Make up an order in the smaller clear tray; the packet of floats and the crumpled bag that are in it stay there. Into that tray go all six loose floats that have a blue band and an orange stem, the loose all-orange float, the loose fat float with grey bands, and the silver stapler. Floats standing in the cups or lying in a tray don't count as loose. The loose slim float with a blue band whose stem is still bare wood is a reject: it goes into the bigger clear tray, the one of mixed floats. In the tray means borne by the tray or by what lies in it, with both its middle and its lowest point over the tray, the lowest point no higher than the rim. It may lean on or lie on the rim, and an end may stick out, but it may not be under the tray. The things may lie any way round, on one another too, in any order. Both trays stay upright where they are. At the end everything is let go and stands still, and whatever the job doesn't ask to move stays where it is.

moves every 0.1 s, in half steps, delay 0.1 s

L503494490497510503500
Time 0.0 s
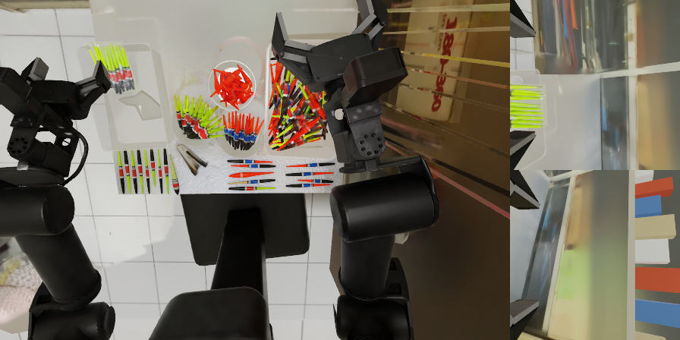C605 R515609288472524593596501528107e547609154 L409649272503559581600500496107e411612145

L504486482493518505500
L506476464489534510500
L514470450486546514500e383464489
L510472445485552516500e373450495
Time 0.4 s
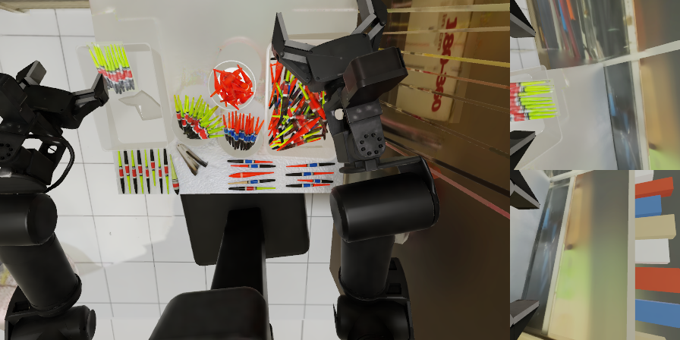C605 R515609288472524593596501528107e547609154 L411645265517566573596505473107e397608144

L512478445485554518500
L510486445483554519500
L512490445483554517500
L510490445483554517500
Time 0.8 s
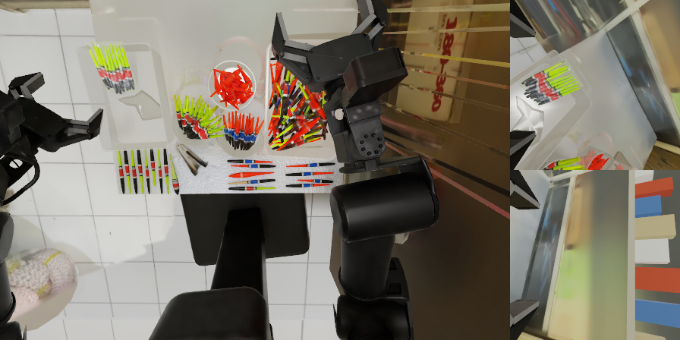C605 R515609288472524593596501528107e547609154 L413642254533576556580509441107e377597145

L512492445485554516500
L511494447485554516500
L510496445483554517500
L509494448485552516500
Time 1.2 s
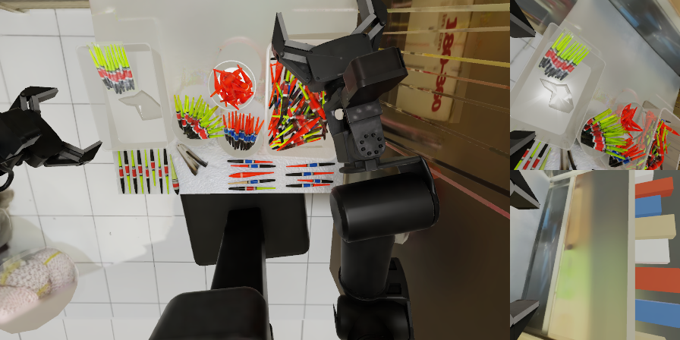C605 R515609288472524593596501528107e547609154 L416640242542586530549507413107e361582151

L509494448485550516500
L507496461490538512500
L506496476494526506500
L504498488497514503500
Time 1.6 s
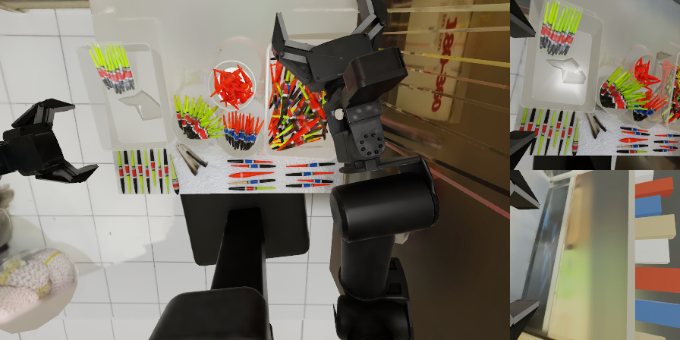C605 R515609288472524593596501528107e547609154 L417640233539591509519501402107e355573157

hold
hold
hold
L504506492501510502500
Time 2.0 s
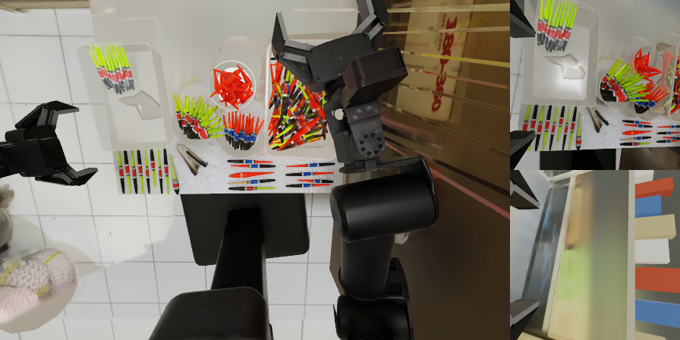C605 R515609288472524593596501528107e547609154 L418639232539592506516500401107e355573158

L510512486501518504500
L519522472502534506489
L529530462504548505489
L533536456504554505483
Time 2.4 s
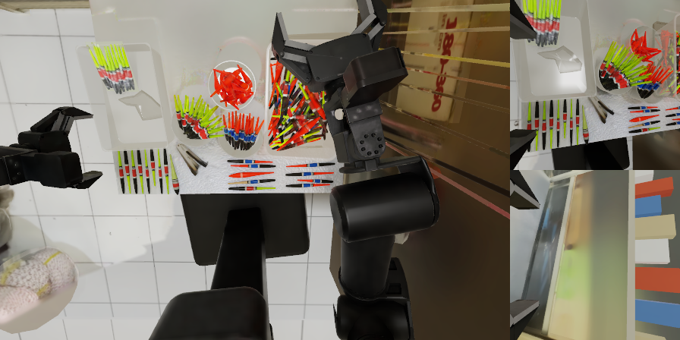C605 R515609288472524593596501528107e547609154 L421642228537593501496503400102e355573159

L533536456503554508489
L535536455503554508485
L537536457505556507489
L535536455505556507485
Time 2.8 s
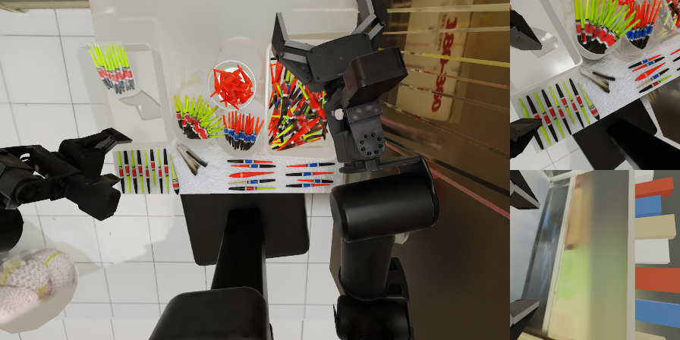C605 R515609288472524593596501528107e547609154 L427650219529595490456505411083e357576161

L536536457504554505490
L536536457504554505485
L536534457505556507489
L537534457505556507485
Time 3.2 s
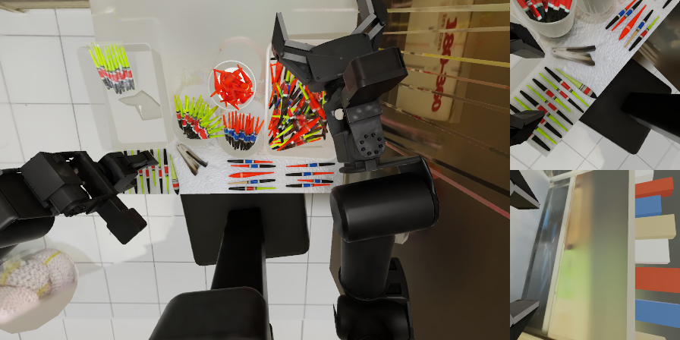C605 R515609288472524593596501528107e547609154 L434657210519597484423504437067e361582165

L538534459504556505489
L534534460504554505486
L532532461505552507490
L527524469504538505490
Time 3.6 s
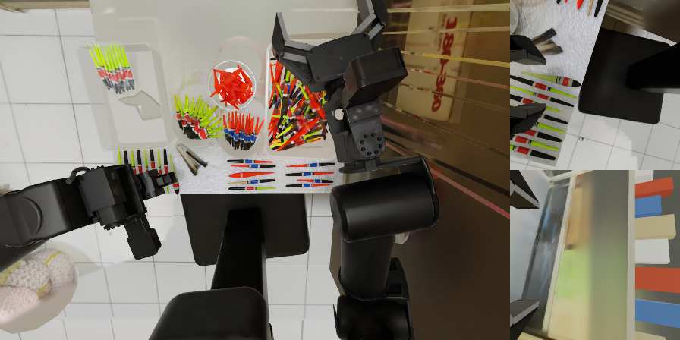C605 R515609288472524593596501528107e547609154 L441664201507598482404502473050e367588170

L520516480501526502494
L507508491501512502500
L504502499
hold
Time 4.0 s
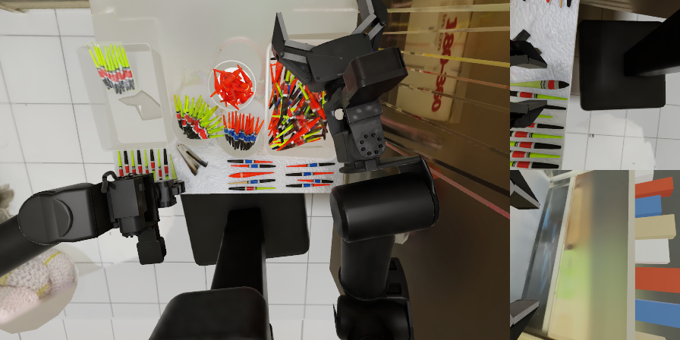C605 R515609288472524593596501528107e547609154 L444667198502599483401500488043e371591172

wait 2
L503510486499500498491
L506520475499500498491
L505536466498502501486
L505544466498502501490
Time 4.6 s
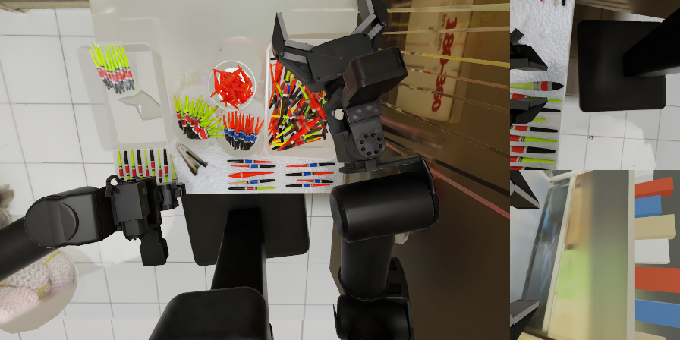C605 R515609288472524593596501528107e547609154 L445670195502599483401500489034e371592171

L503538478498500501494
L501530491
L500518500
L501506497
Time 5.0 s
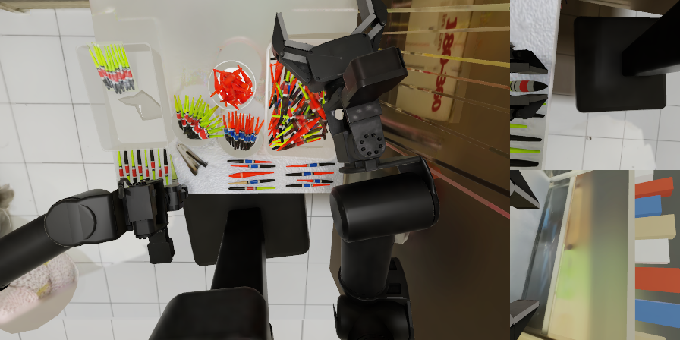C605 R515609288472524593596501528107e547609154 L445677192502598483401500489027e373594169

L502502499500500500474
L502500499500500500474
L499500498500500500485
L499500498500500500491
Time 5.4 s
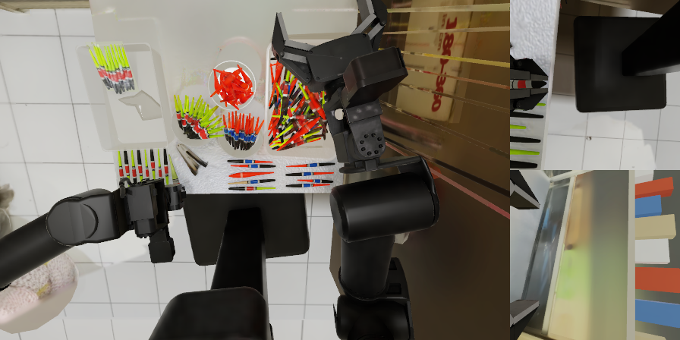C605 R515609288472524593596501528107e547609154 L445677192502598483401500489010e373594169

L500500500500500500491
L500500500500500500491
hold
L500480500
L500458500
L498420507
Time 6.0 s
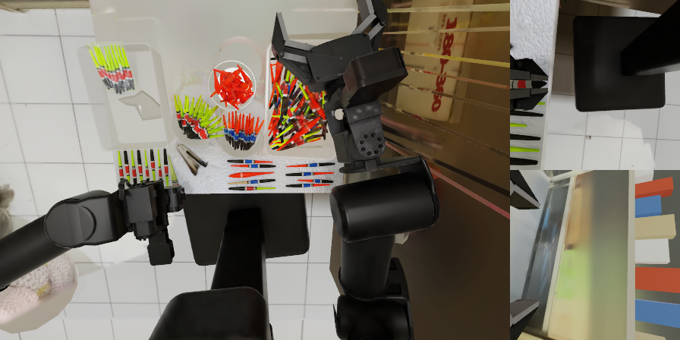C605 R515609288472524593596501528107e547609154 L445673191501598482401499489010e371593169

L496392512
L479398548501490497491
L462414576499480496491
L443448606499468498491
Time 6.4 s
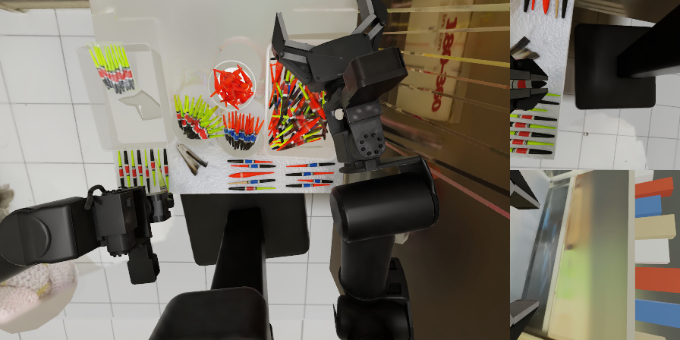C605 R515609288472524593596501528107e547609154 L442655195504598480401500485010e367588170

L436478617497462499491
L428494620496460501491e485466535
L430496619496462499491e493472539
L441526600496470501491
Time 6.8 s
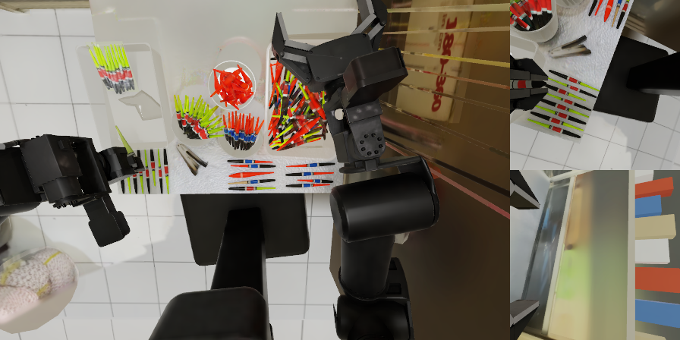C605 R515609288472524593596501528107e547609154 L430651217511597478409501459010e363581176

L455556582497476499491
L476580540497488499491
L488594513
L501578497
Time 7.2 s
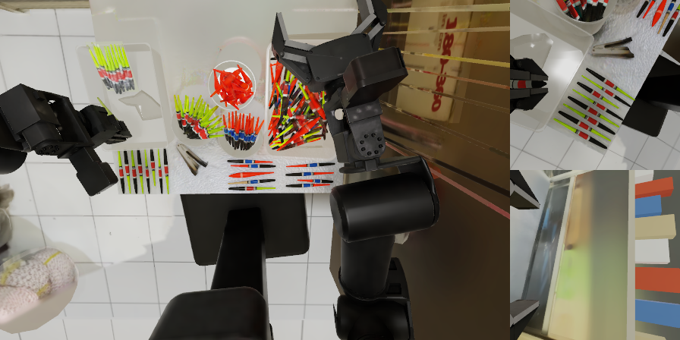C605 R515609288472524593596501528107e547609154 L422663231514597479415501447010e367583181

L501554496
L500526500500500500515
L501510497500500500515
L502502499500500500512
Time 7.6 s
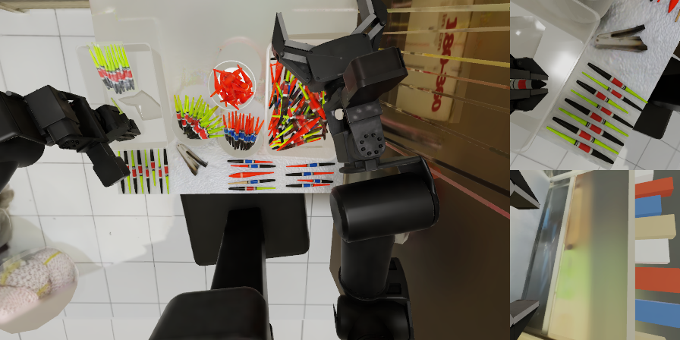C605 R515609288472524593596501528107e547609154 L422673230514597478415500447016e370586182

hold
hold
hold
hold
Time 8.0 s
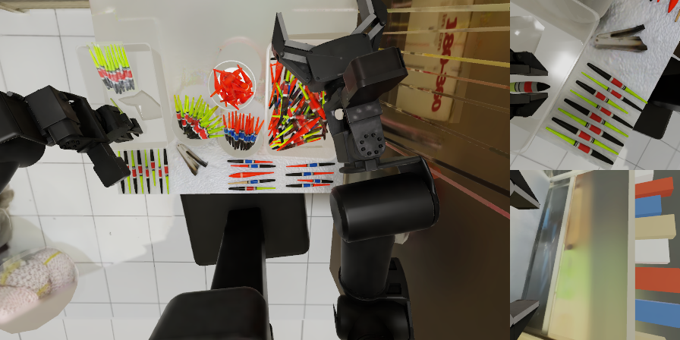C605 R515609288472524593596501528107e547609154 L422673230514597478415500447023e370586182

hold
L500478500
L500456500
L506414500
L513386500
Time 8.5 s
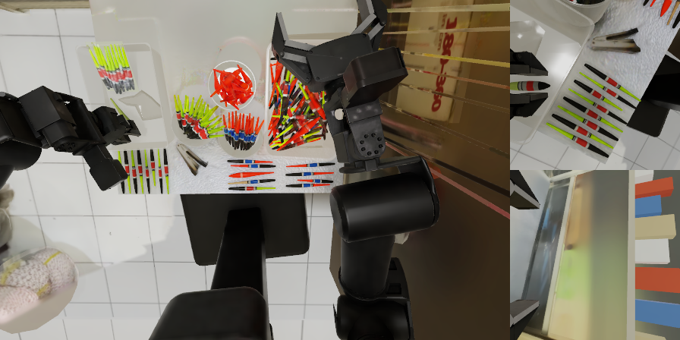C605 R515609288472524593596501528107e547609154 L422667229513596477415499447023e369585181

L556414480506496500500
L596454454510492503500
L619486429508492504500
L625502429508490504500
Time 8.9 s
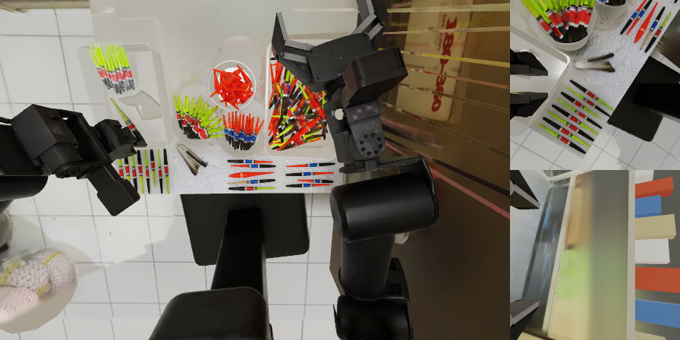C605 R515609288472524593596501528107e547609154 L435653224511598483419499442023e367585178

L608540433504494501540
L591570439501498497540
L554568455498498501537e535530496
L532554465497500499519e519516499
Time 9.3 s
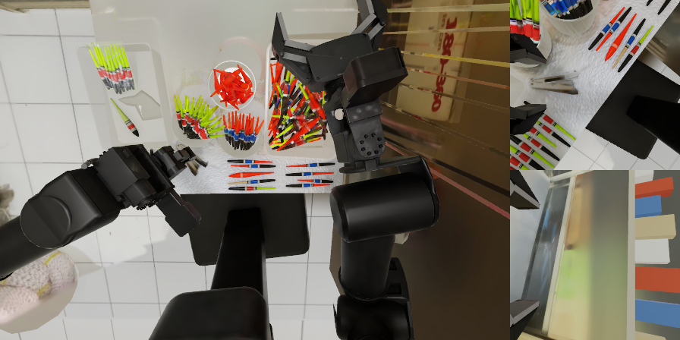C605 R515609288472524593596501528107e547609154 L455662213511599487421501438059e376595175

L509528488500502500509
L502508495
hold
hold
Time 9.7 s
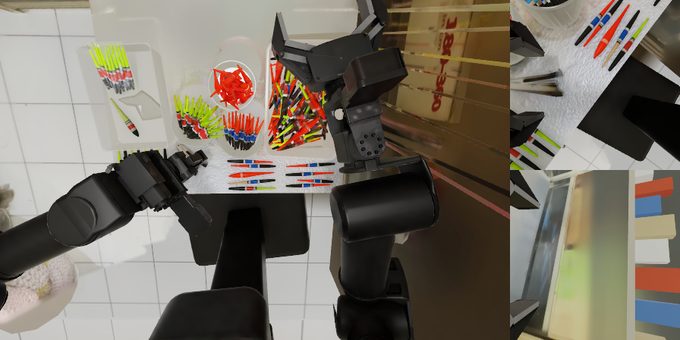C605 R515609288472524593596501528107e547609154 L457667210511598486421500438072e379597175

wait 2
L501512497500498500491
L503526497500498500491
L504540492500498500487
L504544492500498500492
L502538493498498501495
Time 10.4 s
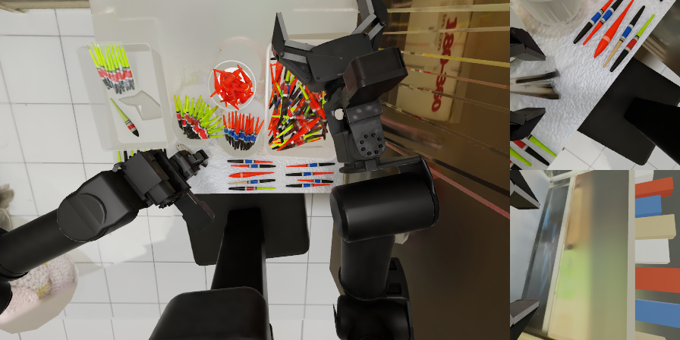C605 R515609288472524593596501528107e547609154 L458672210511599487422501437061e380598175

L499528498
L499516498
L501506497
L501500497500500500460
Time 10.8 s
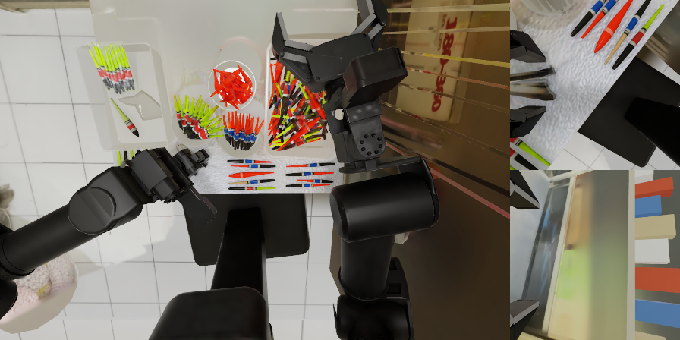C605 R515609288472524593596501528107e547609154 L458677209511598487422500437058e381599174

L500500500500500500460
L499500498500500500460
L499500498500500500460
L499500498500500500460
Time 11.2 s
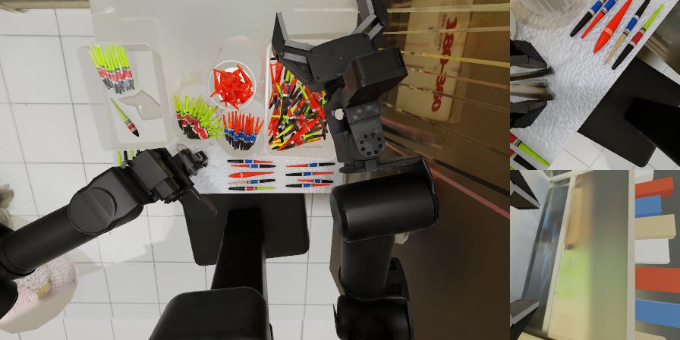C605 R515609288472524593596501528107e547609154 L458677209511599487422500437043e381599174

L499500498500500500460
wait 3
L500476500
L501452502
L502410506
L499378509
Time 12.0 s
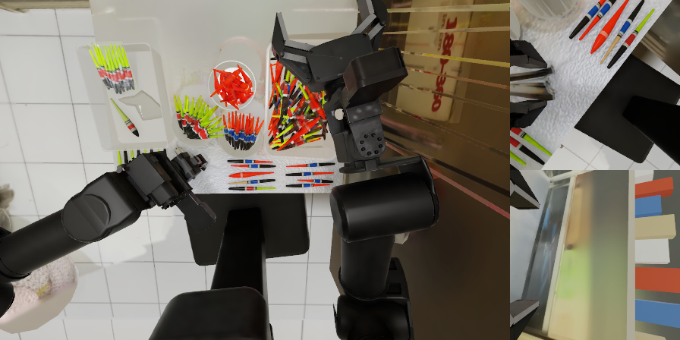C605 R515609288472524593596501528107e547609154 L458670208510598486422499437043e379598174

L478378538503490497490
L455394563503480497490
L426428589504470501490
L413454602504466501490e454446519
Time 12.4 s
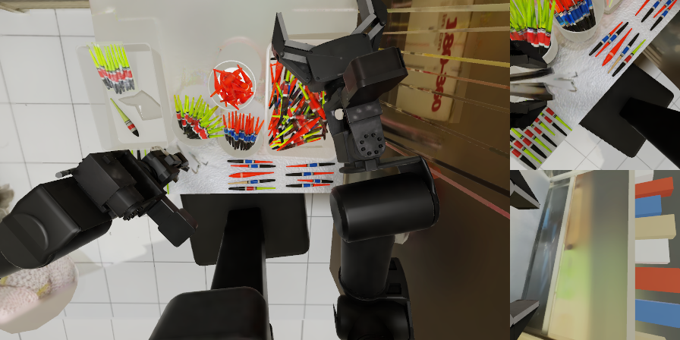C605 R515609288472524593596501528107e547609154 L451648216513598487429500430043e373592176

L403482608503462501490e460448519
L400494611503460501490
L427540580501472502490
L451578554501484502490
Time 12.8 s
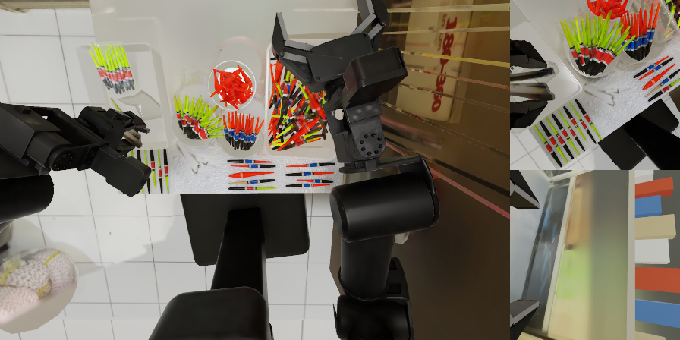C605 R515609288472524593596501528107e547609154 L433646236515598491449500414043e367584178

L481602518498494501490
L494608502
L502586493
L499562496
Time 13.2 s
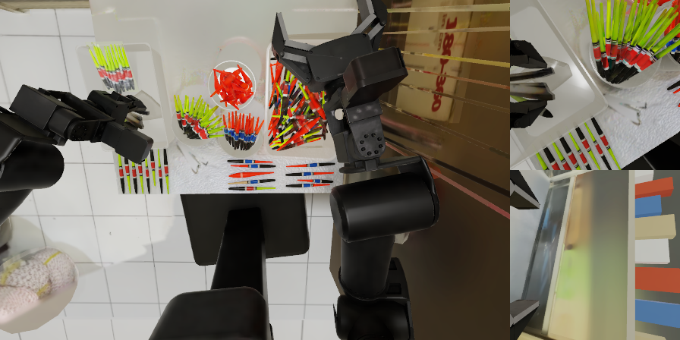C605 R515609288472524593596501528107e547609154 L429666240515599492453501412043e370588179

L501532502500500500514
L502512499500500500513
L503502501500500500511
hold
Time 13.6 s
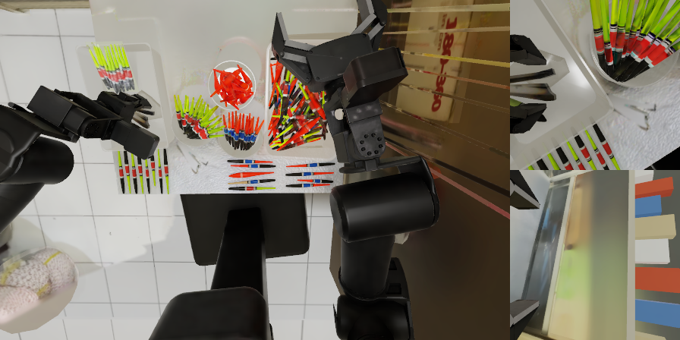C605 R515609288472524593596501528107e547609154 L429672240515599492453500412053e372590179

hold
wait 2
L500476500
L500452500
L509414495501496497500
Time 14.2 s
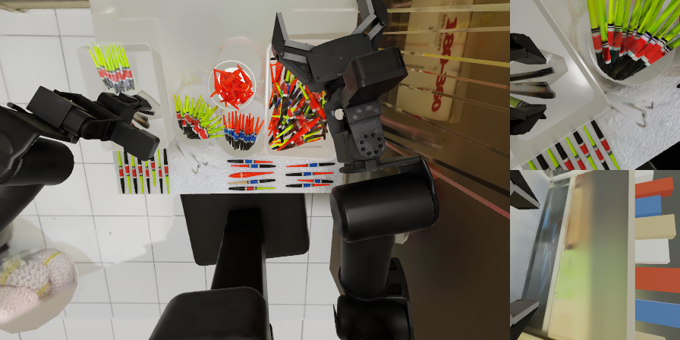C605 R515609288472524593596501528107e547609154 L429669239515599491453499412054e371589179

L516388486501494496500
L550424450500480489500
L577470414500464483500
L593506386494462479494
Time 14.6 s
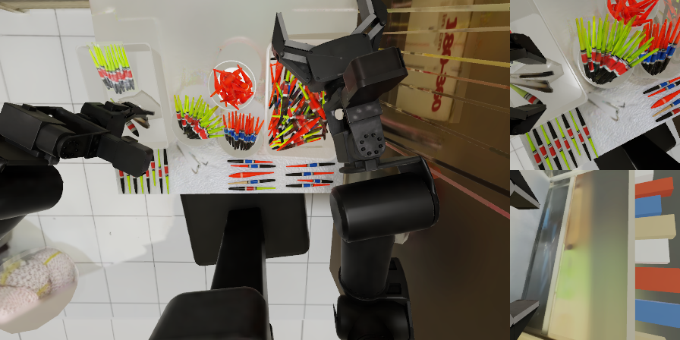C605 R515609288472524593596501528107e547609154 L438653230522597495468502405054e369588172

L589520389494460477494
L591528388494462477488
L591532388492462479491
L601538410492470484491
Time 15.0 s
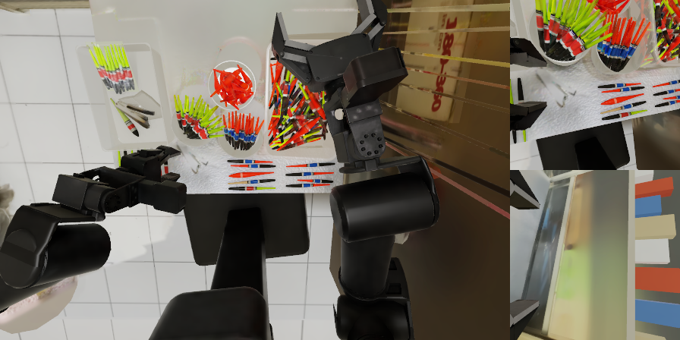C605 R515609288472524593596501528107e547609154 L453657212536593501494503400045e374596159

L611542430493480488495
L588536466497490492500
L562528484
L528514501
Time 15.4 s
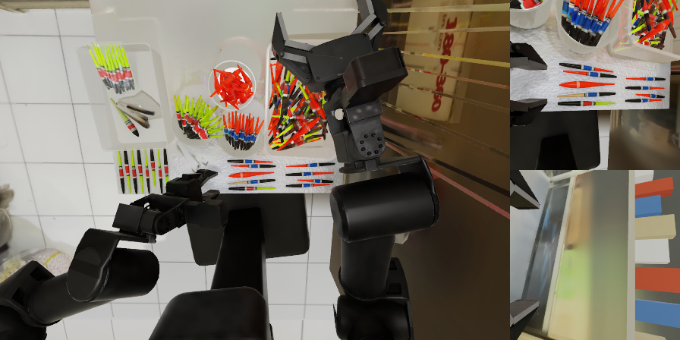C605 R515609288472524593596501528107e547609154 L472665201543590503507500400039e386604150

L509504501
L497502503
L499500503
hold
L514510503500500500491
L527520505500498500491
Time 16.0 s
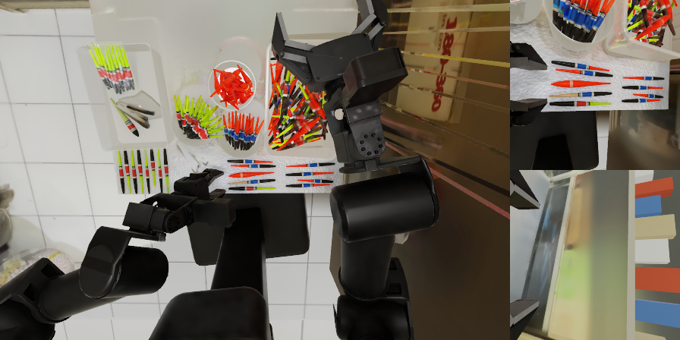C605 R515609288472524593596501528107e547609154 L475666201543590503507500400037e390606151

L536534504500498500485
L537544503500498500489
L523540498498500501493
L509532495
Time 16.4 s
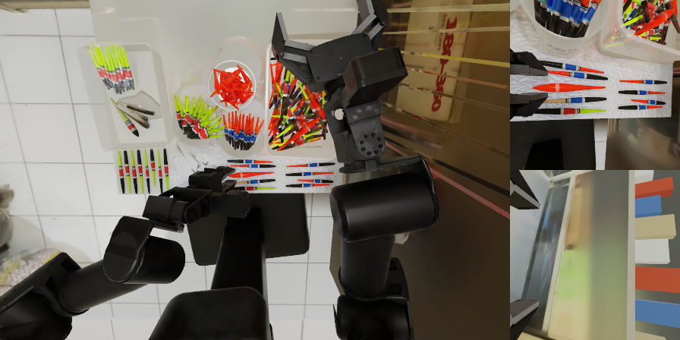C605 R515609288472524593596501528107e547609154 L482674203542591504508501400022e396609152

L501518497
L499506498
L502500499500498500479
L502500499500498500479
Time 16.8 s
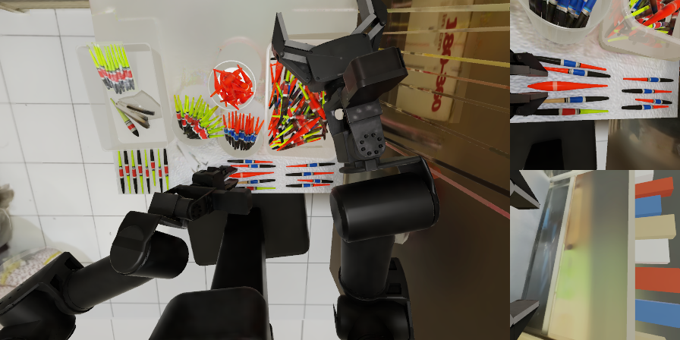C605 R515609288472524593596501528107e547609154 L482676202542591504508500400016e397609151

L502500499500500500490
L499500498500500500495
L499500498500500500495
L500500500500500500495
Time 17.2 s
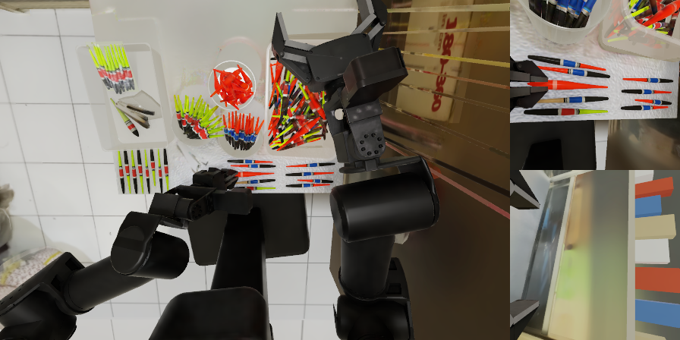C605 R515609288472524593596501528107e547609154 L482676202542591504509500400006e397609151

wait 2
L497478499
L494456500
L461434514501506502495
L425424529502510506495
L402430553505514509495
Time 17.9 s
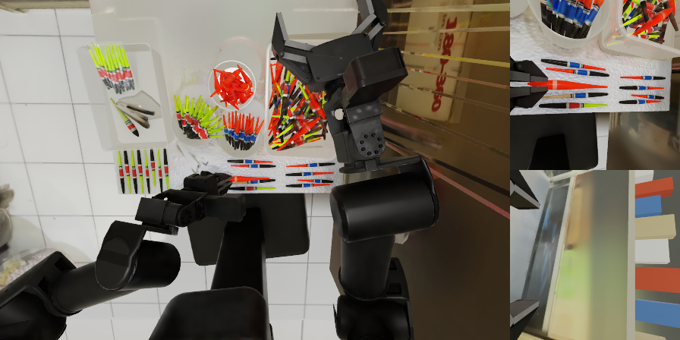C605 R515609288472524593596501528107e547609154 L476667202541591501506499400006e391607154

L397436563504518511495
L391438569505518513495
L396438570507518512495
L391444569505520515495
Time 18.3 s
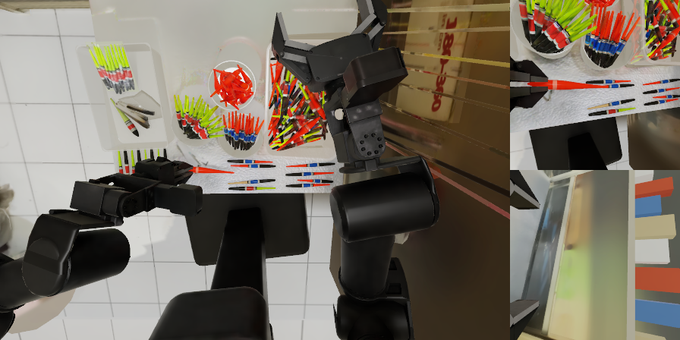C605 R515609288472524593596501528107e547609154 L455654213533594497492500400006e375597163

L387450571505520515495
L382466575505520515495
L378480574505518515495
L395520563505514513495
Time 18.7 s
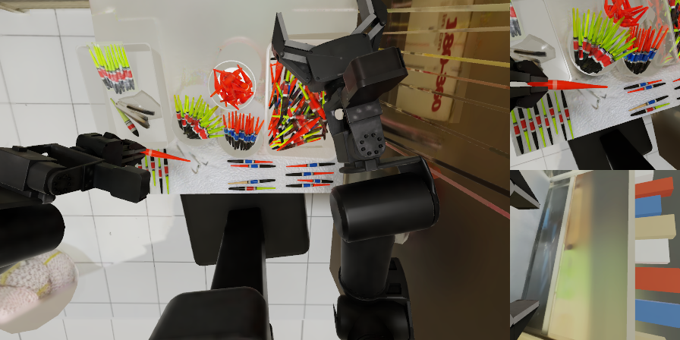C605 R515609288472524593596501528107e547609154 L432646226523597495476501403006e364584168

L414552550502512512495
L453582523498506507495
L484598508
L502582495
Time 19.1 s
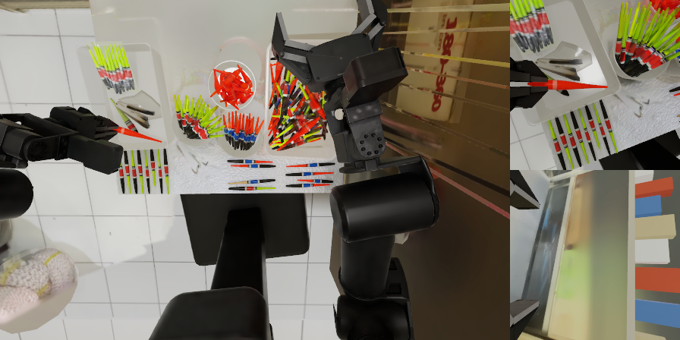C605 R515609288472524593596501528107e547609154 L418661235516599496469501405006e362582170

L500560494
L500530500500500500515
L501514497499500498515
L503504501499500498512
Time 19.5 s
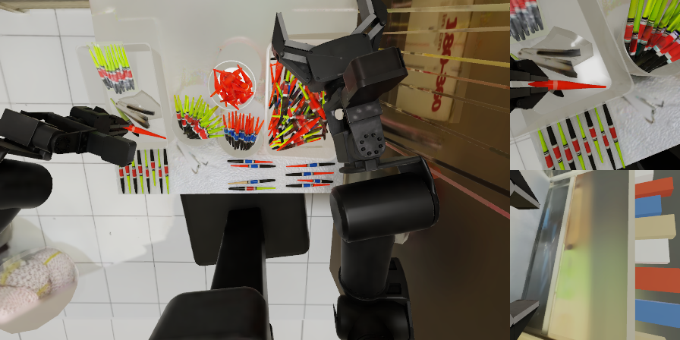C605 R515609288472524593596501528107e547609154 L418668234516599495469500405012e365585170

hold
hold
hold
hold
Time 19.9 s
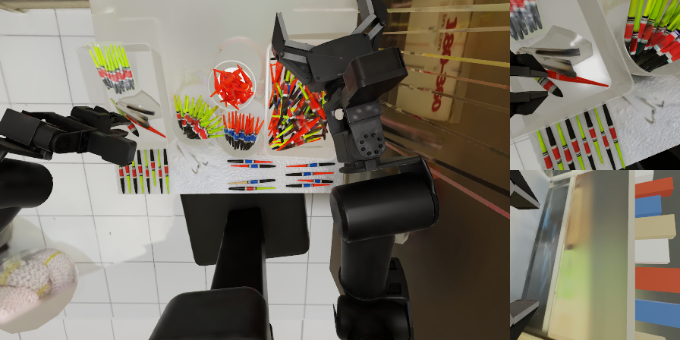C605 R515609288472524593596501528107e547609154 L418669234517598495469500405019e365585170

hold
hold
hold
hold
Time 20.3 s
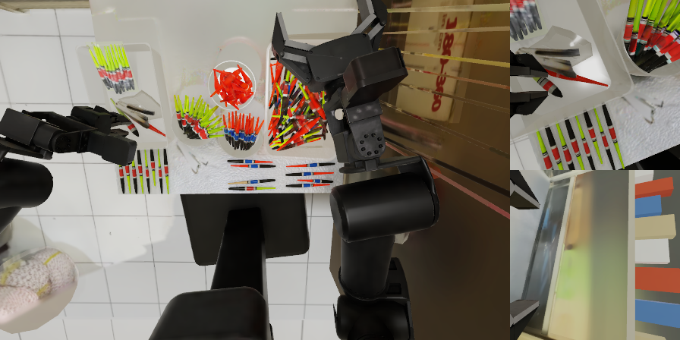C605 R515609288472524593596501528107e547609154 L418669234517598495469500405019e364585170

hold
L500478500
L500458500
L511430496501498497500
L526410489502496493500
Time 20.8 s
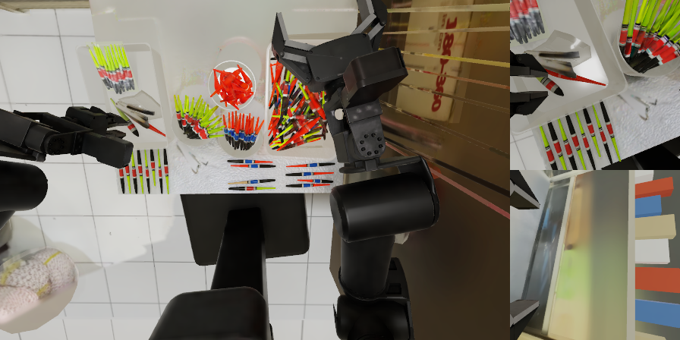C605 R515609288472524593596501528107e547609154 L419663234517598494470499405019e363584169

L560436472501488472500
L586472456499478456500
L596500442496474453500
L600510440496476453500
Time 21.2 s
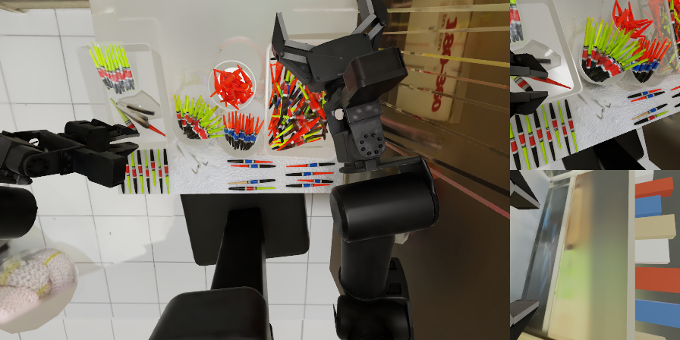C605 R515609288472524593596501528107e547609154 L433652228540591498482506402019e361582163

L601518438494476453513
L601520438493476451513
L603524437495474451518
L601530438493474451512
